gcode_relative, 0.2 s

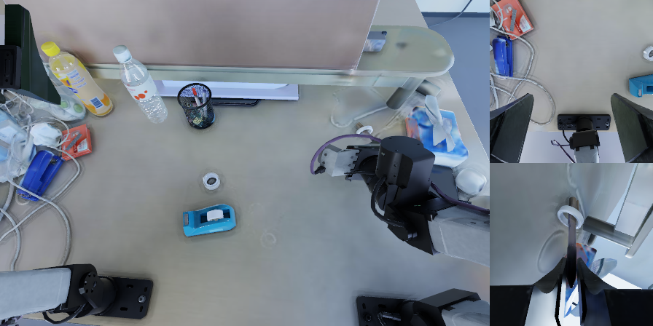R 353 -275 64, 87 -1 -50, 50 0 87, 12. L 276 355 295, 45 0 -90, 1 -100 1, 87. Camera 54 2 543, 45 5 -89, 7 -100 -3

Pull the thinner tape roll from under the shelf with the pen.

T1 G91 G1 X-0.3 Y0.3 Z-0.6 A0.0 B0.0 C0.0 S0.0
